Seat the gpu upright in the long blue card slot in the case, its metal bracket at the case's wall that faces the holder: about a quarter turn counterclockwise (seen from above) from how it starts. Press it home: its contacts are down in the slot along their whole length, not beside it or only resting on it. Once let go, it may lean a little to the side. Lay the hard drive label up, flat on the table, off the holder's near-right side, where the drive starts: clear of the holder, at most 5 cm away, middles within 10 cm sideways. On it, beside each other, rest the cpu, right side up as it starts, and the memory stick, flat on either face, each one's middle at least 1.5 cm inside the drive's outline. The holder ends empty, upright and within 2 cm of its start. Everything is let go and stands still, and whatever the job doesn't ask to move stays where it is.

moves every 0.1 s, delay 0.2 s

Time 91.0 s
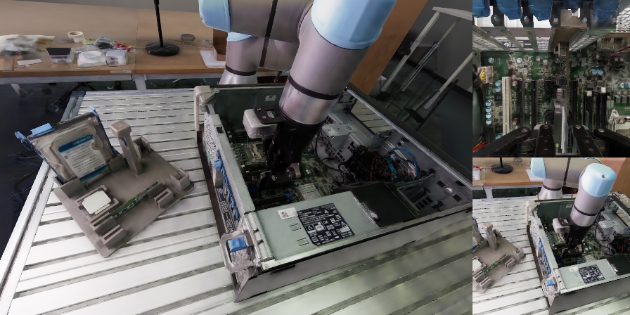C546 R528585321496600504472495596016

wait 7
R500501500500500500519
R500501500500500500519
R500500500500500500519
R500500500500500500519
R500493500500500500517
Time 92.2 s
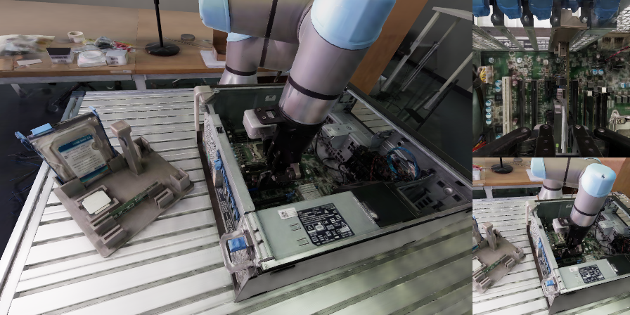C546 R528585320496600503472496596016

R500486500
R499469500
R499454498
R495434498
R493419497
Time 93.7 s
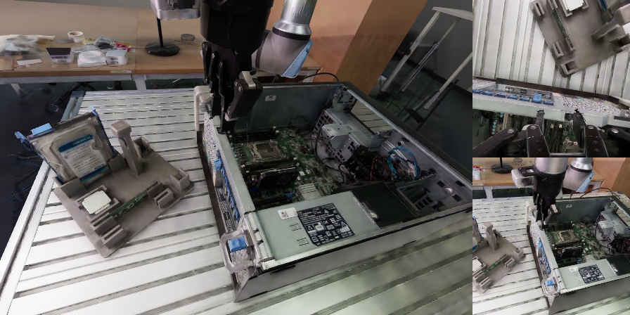C546 R496550321497600502455497589039

R385506507499479498506
R384507507499479498505
R390506507499480499506
R396506506499481499500
R410505506499484499500
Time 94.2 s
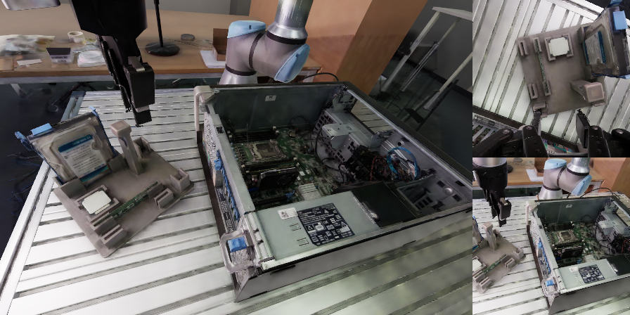C546 R462552323499600501437498577045

R421504505500486499500
R439503504500489499500
R454502503500492499500
R470501502500495500500
R482501500500497500500
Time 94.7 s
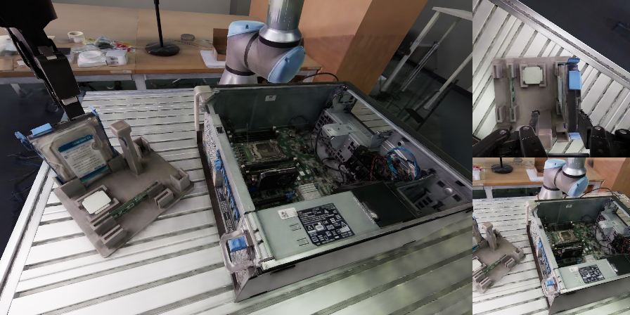C546 R436554325500600501425500566049

R491500500
R495500499
R497499499
R498499499
hold
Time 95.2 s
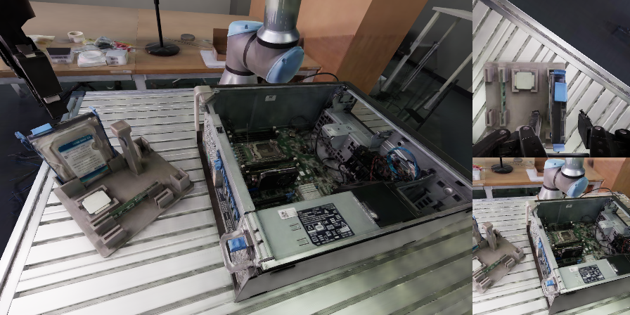C546 R430555325500600501423500563049

hold
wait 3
R501506501
R501512501
R501526501
R501539501
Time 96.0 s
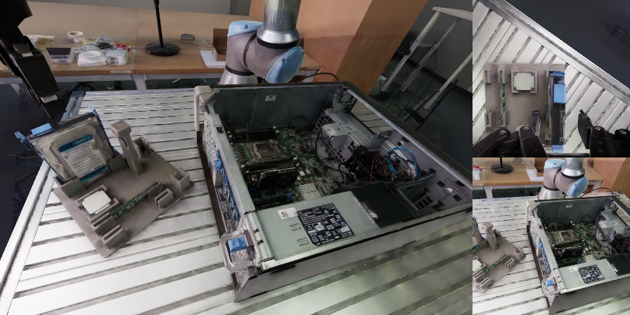C546 R429554325500600500422500563049

R501545500
R501546500
R501540501
R501534501
R501524501
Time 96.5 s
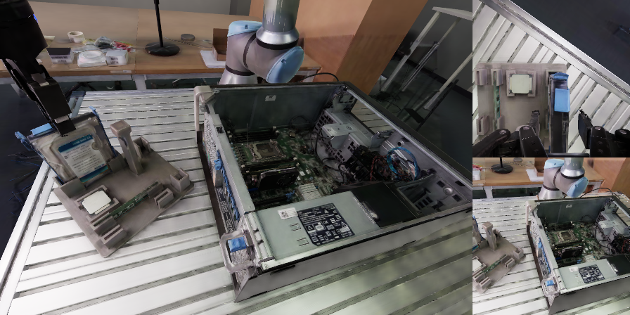C546 R429565325500600500422500563049

R501517501
R501509501500500500460
R501504501500500500460
R501502501500500499460
hold
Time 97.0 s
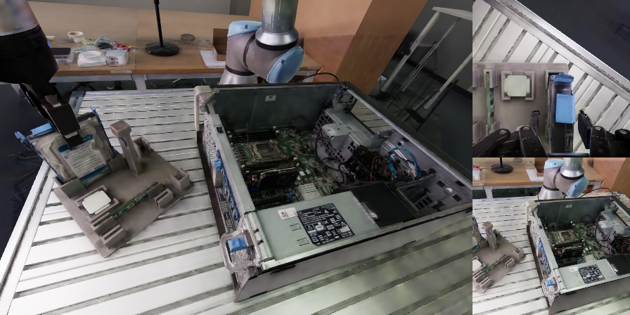C546 R429571325500600500422500563049

R501501500500500499460
R501501500500500500474
R501501500500500500475
R501501500500500500475
R501493500
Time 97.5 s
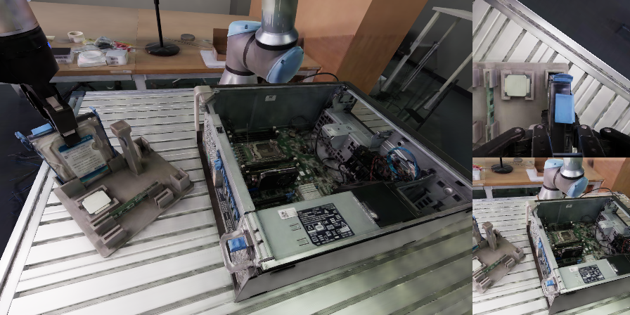C546 R429571325500600500422500563026

R501486500
R501469500
R500453499
R497449503498500499490
R495450507497500497490
R486465520492500491490
R477478533488501486490
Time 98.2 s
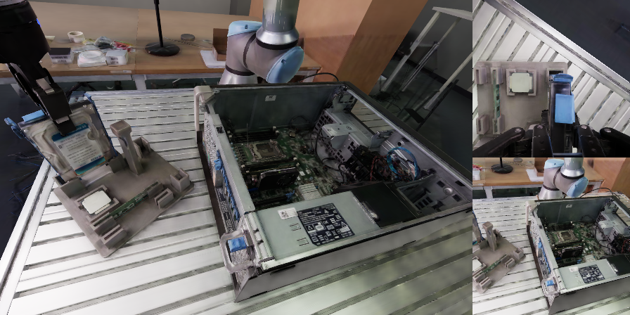C546 R430563325501600500422501563026

R467490548482501480490
R459497560477501475490
R461509565474501471490
R465519566473502469490
R474535563472502468490
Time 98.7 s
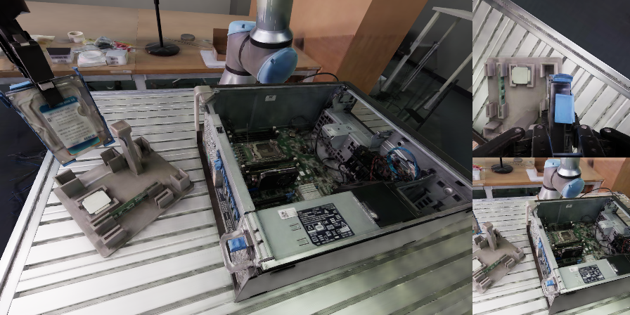C546 R423557336518598487425522562026

R481546560471502467490
R487551554472501469490
R492552549474501471490
R495546538479501476490
R496539528483501481490
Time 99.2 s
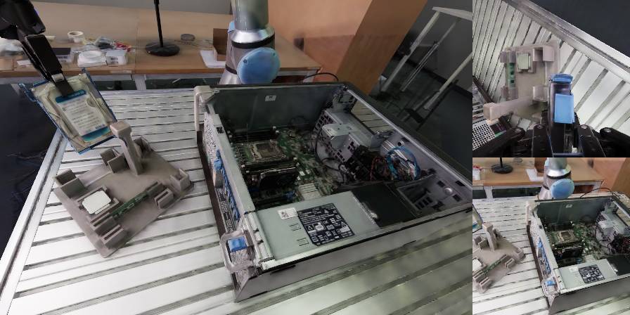C546 R415567353546581464438558552026

R497532517487501486490
R498527510490501490490
R499519505494500494490
R499512503496500496490
R499506501
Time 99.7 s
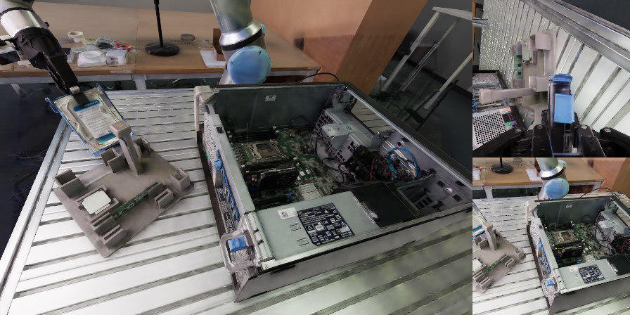C546 R415580363562560449454580539026

R499502501
hold
hold
hold
hold
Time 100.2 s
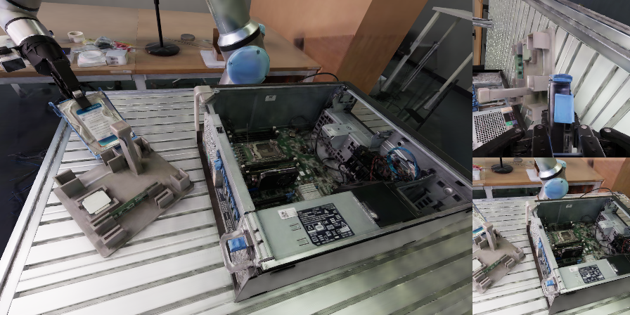C546 R415583363563557447456582536026

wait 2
R498504501
R496508503
R494512504500500500517
R493515506500500500517
R492517507501500500538
R492519507501500500537
R492520508501500501540
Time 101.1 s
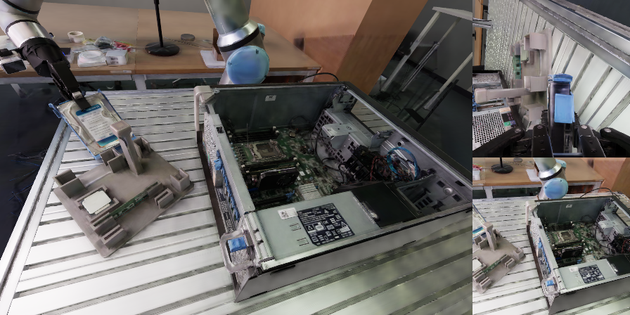C546 R413584364563557447456582536026

R492520507500500500530
R491520508500500500519
R490520509500500500507
R487515511500500500506
R484511513
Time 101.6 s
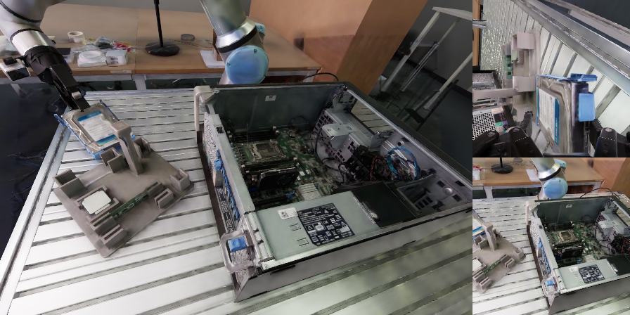C546 R411590366563557447456582537065

R483506514
R483503514
R488502511
R492501508
R496501505
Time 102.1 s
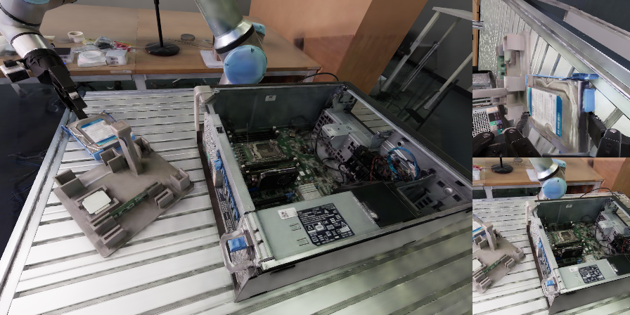C546 R406593370563557447456582537070

R498501503
hold
hold
hold
hold
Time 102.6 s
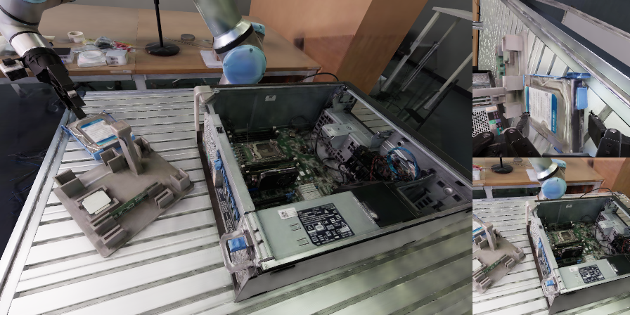C546 R404593372563557447456582537070

hold
R500493500502500502500
R500486500503500504500
R499469500506500508500
R499453499509500512500
R505451486514500517492
R512453472517500521492
R523466450521500525480
R532478432523500528480
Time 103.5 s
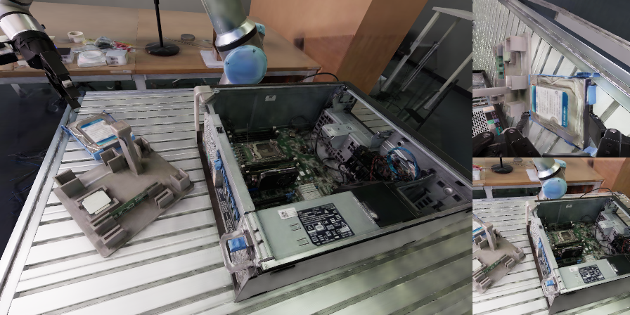C546 R404584371557567452449575543070

R540488416525500531469
R545494405527500533474
R552498400526501533470
R558500399525501532476
R570503405520501527481
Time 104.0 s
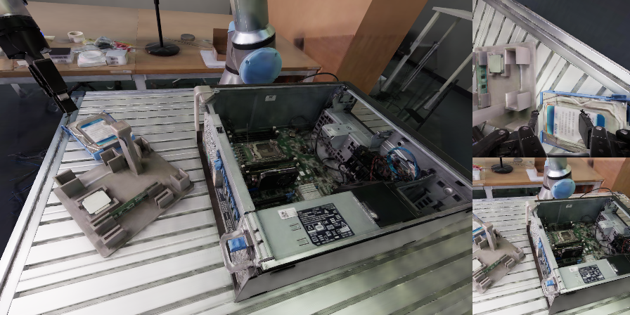C546 R413579351535590473431544557047

R579506411516501523488
R585509421512500518493
R586511429509500514500
R579512441507500510500
R571511451506500508500
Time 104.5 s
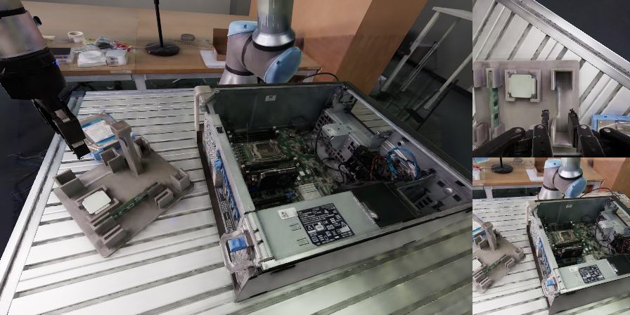C546 R431580325511599493424513564025

R555509463504500505500
R542506471503500504500
R527504481
R516502488
R509501494
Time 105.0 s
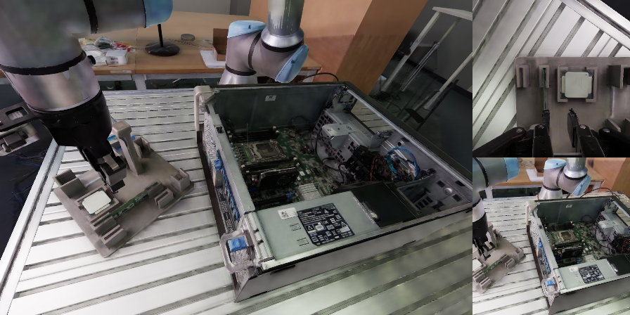C546 R453583309501600500423501564024

R504500497
R502500498
hold
hold
hold
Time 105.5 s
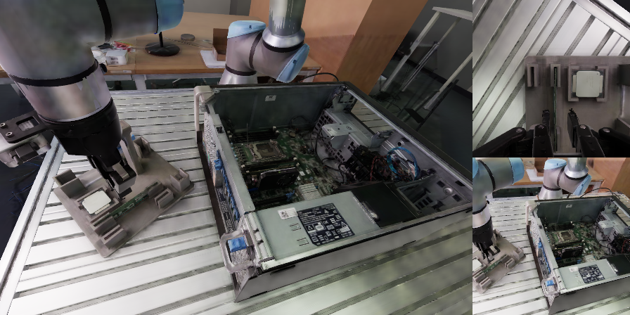C546 R456584307500600501423500564024

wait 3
R500508500
R501516500
R501529500
R502541501
R502541501
R502538502
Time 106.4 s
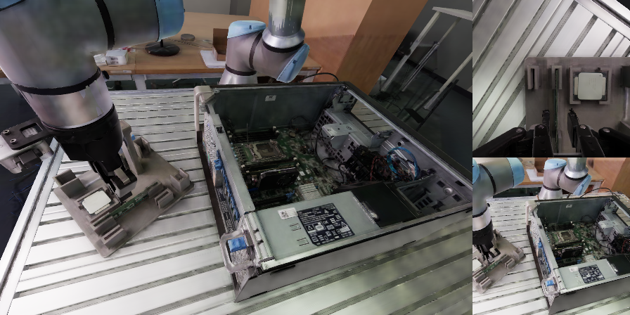C546 R456587306500600500423500564024

R501528502
R501519502
R501511502500500500476
R501505501500500500476
R501502501500500500476
